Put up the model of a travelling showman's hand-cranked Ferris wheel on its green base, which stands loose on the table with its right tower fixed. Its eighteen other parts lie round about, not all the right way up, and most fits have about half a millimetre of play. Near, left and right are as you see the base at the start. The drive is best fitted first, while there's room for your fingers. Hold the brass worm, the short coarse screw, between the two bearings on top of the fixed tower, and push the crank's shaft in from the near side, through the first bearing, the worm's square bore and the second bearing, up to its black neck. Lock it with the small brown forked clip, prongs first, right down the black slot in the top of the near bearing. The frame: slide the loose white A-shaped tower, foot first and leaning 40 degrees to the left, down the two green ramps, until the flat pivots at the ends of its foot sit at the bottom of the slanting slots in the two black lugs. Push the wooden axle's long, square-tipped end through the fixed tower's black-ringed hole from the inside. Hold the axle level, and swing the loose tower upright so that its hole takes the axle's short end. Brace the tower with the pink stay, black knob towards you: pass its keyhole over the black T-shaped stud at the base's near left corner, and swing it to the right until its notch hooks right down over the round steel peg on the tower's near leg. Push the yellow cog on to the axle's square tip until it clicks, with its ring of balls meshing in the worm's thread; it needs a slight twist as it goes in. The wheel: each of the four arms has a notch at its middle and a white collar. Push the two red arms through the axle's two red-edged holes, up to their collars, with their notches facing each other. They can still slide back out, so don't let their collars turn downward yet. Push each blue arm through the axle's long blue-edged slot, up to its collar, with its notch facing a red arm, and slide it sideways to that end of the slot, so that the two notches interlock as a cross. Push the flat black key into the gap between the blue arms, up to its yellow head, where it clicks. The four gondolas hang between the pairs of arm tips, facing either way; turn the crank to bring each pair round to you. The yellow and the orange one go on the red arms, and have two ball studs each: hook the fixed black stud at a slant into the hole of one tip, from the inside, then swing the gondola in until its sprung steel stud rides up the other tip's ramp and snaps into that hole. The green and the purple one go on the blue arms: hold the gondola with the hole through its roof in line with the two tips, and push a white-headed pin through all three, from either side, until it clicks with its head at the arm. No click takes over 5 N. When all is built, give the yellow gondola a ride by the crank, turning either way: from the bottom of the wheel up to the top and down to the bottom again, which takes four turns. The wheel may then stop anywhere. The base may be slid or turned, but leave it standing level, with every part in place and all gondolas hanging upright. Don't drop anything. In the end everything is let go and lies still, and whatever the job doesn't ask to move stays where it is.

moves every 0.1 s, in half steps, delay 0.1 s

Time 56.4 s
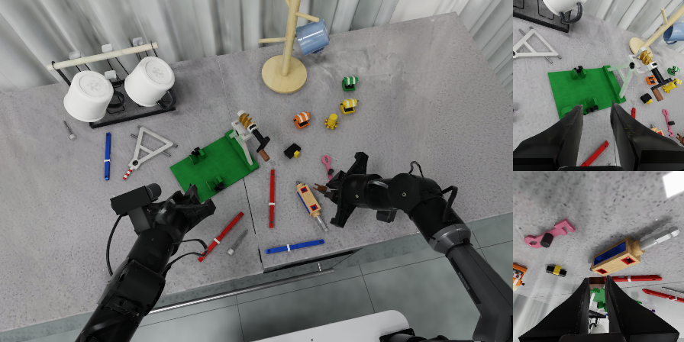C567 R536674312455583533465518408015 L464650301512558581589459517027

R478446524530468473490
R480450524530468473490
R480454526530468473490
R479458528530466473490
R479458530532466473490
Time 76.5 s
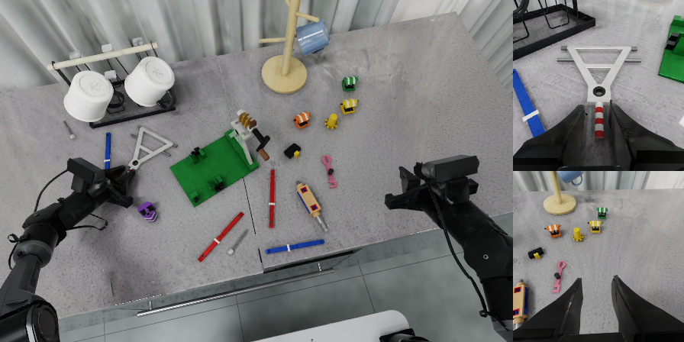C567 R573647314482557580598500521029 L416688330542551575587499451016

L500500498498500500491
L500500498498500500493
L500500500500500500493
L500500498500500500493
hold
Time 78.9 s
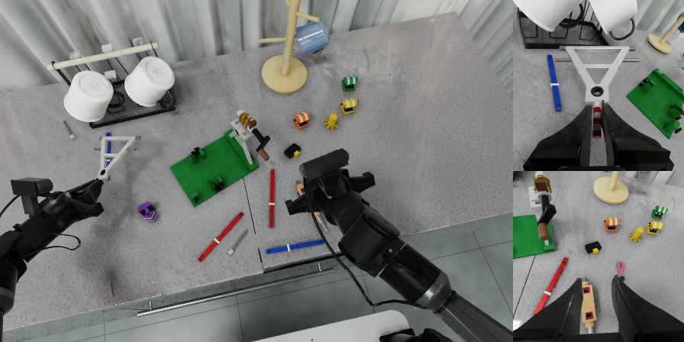C567 R527652313484569571593487534029 L411666312535548581591463483007

R445504509504498478500 L499462470497482470493
R445502509504500478500 L499458472497482468493
R449500511506500477500 L501460474497482468493
R449502511506500477500 L504460476497484468493
R451500513506500479500 L506462475497484466493
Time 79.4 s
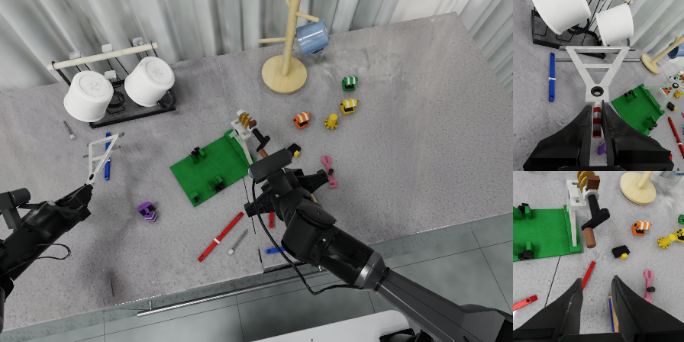C567 R509657314486573567590480540029 L411658306533543584585447494007

R455498514508500479500 L506464477497484466493
R455498514508498479500 L506464479497484466493
R455498512508498477500 L506464481497484466493
R457494512508498477500 L506464483499486466493
R487482507508500483500 L513460485498484460493
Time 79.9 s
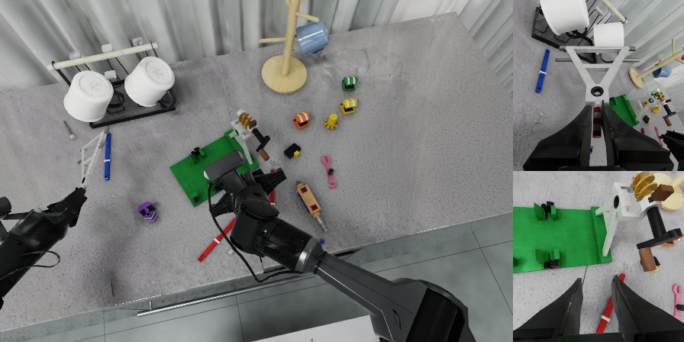C567 R491665316490576564586474544029 L413649300532539587573432503007

R515468505511502487500 L517456484496484454493
R531456505511504489500 L521452488495484450493
R535452507513506491500 L521452490495486448493
R535452507513506491500 L524456496493488448493
R535454505513506491500 L524460500491490447493
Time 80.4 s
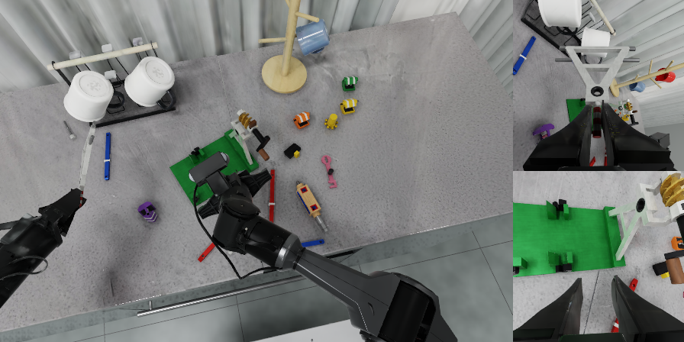C567 R487668317491577563584472546029 L419639296533532589551415511007

R531456505511504493500 L525462506491492447493
R520464504510502497500 L529462509489494449493
R513480505506502497500 L532466515489496449493
R506494503 L530468517487498449493
L528476521485498449493
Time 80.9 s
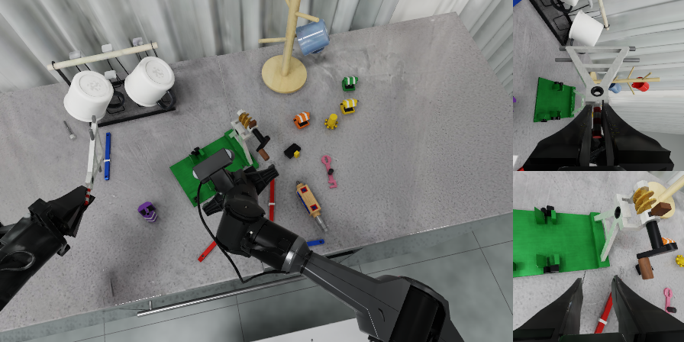C567 R491662317495574567584468543029 L426632295540528588522405520007

L528480523483498449493
L527488528481498452493
L523494532479500452493
L522502536475500452493
L520508538473500450493
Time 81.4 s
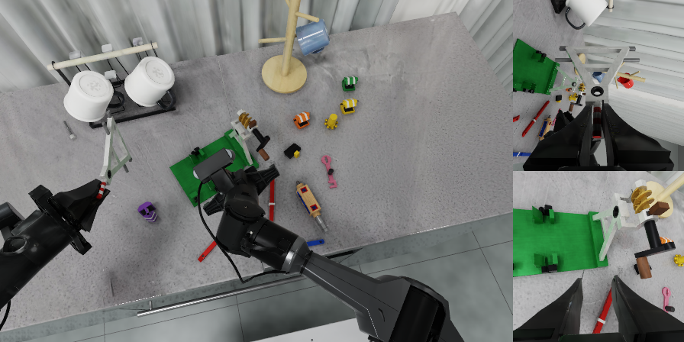C567 R491662317495574567584467542029 L435628296549525584495405531007

L520514540471498453493
L520516540471498453493
L518520542469498455493
L518522542469498455493
L518526544467498455493
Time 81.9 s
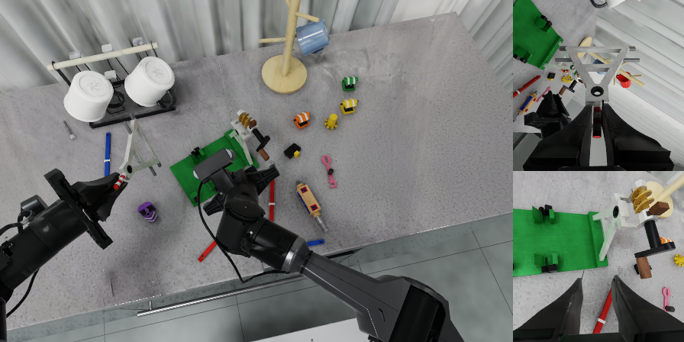C567 R491662317495574567584467542029 L441630300557526578471418549007

L518528544468498457493
L518532544466498457493
L518534542466498457493
L518538542464498459493
L518540542462496459493
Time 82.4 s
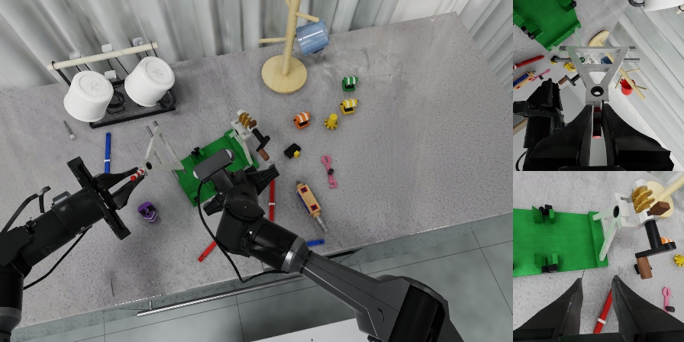C567 R491662317495574567584467542029 L446637305564529571454440565007

L518544544460496460493
L518548544460496460493
L516552543460496462493
L514550539465496467493
L513542533469496471493
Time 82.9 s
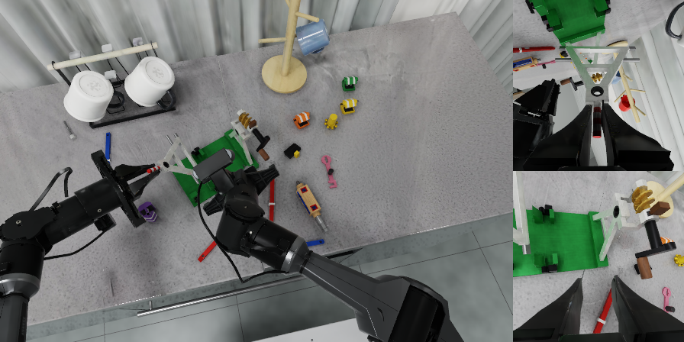C567 R491662317495574567584467542029 L450647312569533564443470576007

L510534525476496476493
L508526519482496480493
L506520518486498483493
L506514516489498485493
L503512512493498487493
